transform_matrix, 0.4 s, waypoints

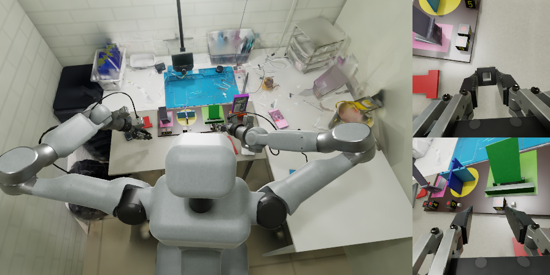R 483 -55 108, 56 53 -63, 31 -85 -44, 49. L 410 295 91, 18 -46 -87, -93 -37 0, 24. Camera -187 -14 1140, 50 1 -87, 4 -100 1
right matrix: 0.767 0.307 0.563 0.483 -0.051 -0.846 0.531 -0.055 0.640 -0.436 -0.633 0.108; gripper: 0.049
left matrix: 0.322 -0.929 0.184 0.410 -0.805 -0.371 -0.464 0.295 0.499 0.001 -0.867 0.091; gripper: 0.024

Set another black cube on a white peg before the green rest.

right matrix: 0.872 0.285 0.399 0.475 -0.180 -0.570 0.802 -0.033 0.456 -0.771 -0.445 0.133; gripper: 0.050
left matrix: 0.177 -0.940 0.292 0.417 -0.547 -0.341 -0.765 0.210 0.818 -0.025 -0.574 0.139; gripper: 0.000
